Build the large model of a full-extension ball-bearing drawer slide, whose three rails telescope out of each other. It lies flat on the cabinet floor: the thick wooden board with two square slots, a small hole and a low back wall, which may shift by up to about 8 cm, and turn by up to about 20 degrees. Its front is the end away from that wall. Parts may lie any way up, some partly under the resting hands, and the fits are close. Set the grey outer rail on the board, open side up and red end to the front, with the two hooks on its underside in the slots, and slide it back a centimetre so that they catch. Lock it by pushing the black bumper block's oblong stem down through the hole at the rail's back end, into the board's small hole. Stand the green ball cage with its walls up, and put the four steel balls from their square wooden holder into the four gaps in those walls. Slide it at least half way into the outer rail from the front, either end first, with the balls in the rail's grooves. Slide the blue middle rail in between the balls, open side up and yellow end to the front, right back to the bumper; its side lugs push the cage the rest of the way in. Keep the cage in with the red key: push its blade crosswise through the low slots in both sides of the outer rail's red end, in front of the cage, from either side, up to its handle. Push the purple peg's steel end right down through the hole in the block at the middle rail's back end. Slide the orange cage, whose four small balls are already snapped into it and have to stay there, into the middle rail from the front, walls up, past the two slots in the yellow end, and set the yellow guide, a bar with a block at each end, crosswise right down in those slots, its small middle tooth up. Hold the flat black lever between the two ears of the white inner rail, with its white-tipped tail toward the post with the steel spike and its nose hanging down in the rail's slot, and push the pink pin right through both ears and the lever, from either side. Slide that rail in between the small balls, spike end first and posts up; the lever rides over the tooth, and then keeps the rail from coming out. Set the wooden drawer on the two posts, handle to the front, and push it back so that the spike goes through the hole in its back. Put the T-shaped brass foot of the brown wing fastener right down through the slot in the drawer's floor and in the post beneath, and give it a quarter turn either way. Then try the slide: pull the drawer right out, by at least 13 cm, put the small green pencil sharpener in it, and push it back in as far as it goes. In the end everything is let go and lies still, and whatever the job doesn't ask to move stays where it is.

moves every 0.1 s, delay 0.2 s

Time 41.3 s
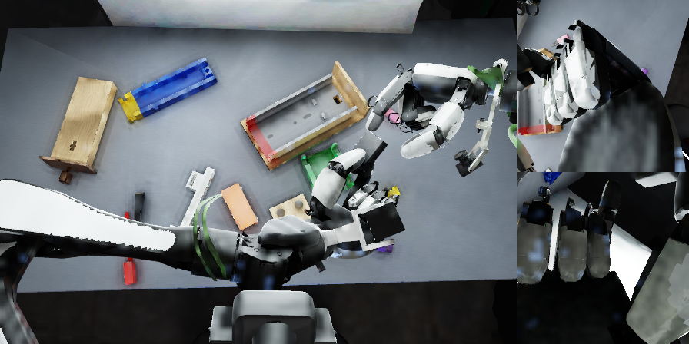C573 R549653310414485452549453427055 L539656302502513599560579488018

R491499496
R493498496
R494498496
R494498496
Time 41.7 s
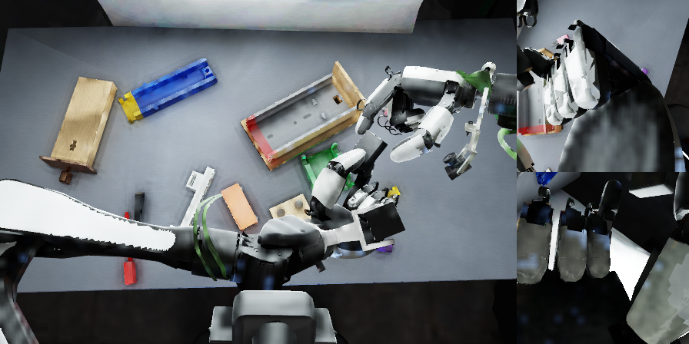C573 R544653309415484450551454427055 L539656302502513599560579488018

R494498496
R497499498501500500460
R499500499501500500460
R501500500500500500460
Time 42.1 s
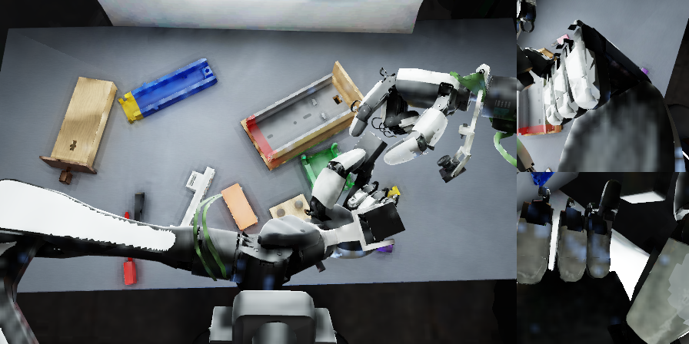C573 R542652307415483451551454427049 L539656302502513599560579488018

R501500500500500500471
R500500500500500500471
R500500500500500500471
hold
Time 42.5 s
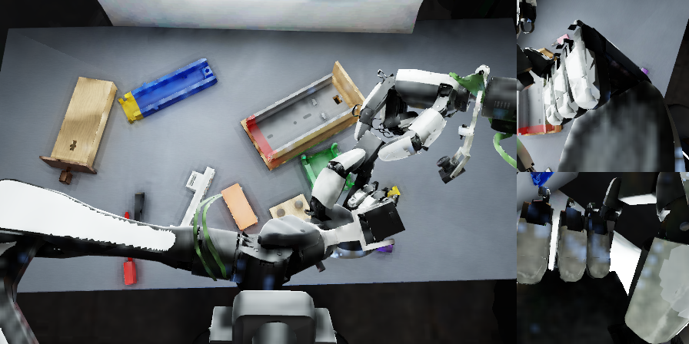C573 R542652307415484450551455427033 L539656302502513599560579488018

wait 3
L500500500500500500524
L500500501500500500524
L500500500500500500519
L499500500500500500510
L500500500500500500507
L500500501500500500506
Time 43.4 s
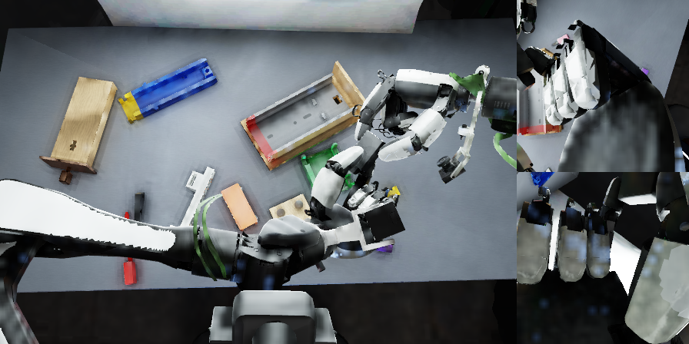C573 R542653307415484450551455427033 L539655302502513599560579488028

L500500500500500500505
L500501500500500500505
L500499492500500500505
L500498484
L501497478
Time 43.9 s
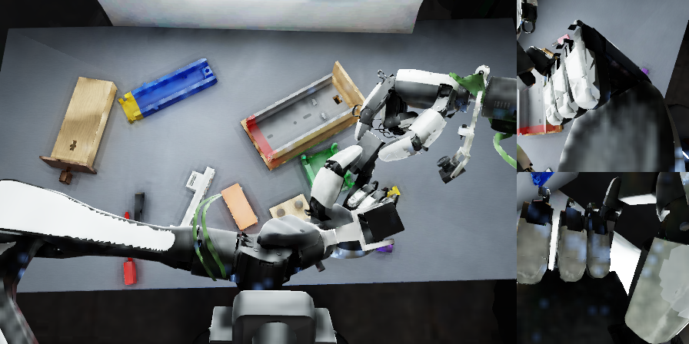C573 R542653307415484450551455427033 L538655302502513599560579489030

L501498477
R499511510507499496490 L502506472
R498523520513498492490 L502513467501501501500
R497517517508499495490 L503512475
